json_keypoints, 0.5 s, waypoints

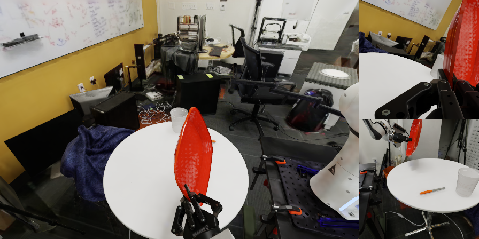R 497 201 181, 52 -85 -2, -77 -48 42, 7. Camera 461 462 601, 17 -79 -58, -98 -22 1
{"arm": {"points": [434.0, 303.1, 183.6, 507.1, 207.4, 175.8, 486.6, 194.5, 187.1]}}

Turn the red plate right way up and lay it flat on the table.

{"arm": {"points": [427.3, 284.3, 191.7, 495.7, 187.5, 170.4, 487.5, 180.1, 187.2]}}
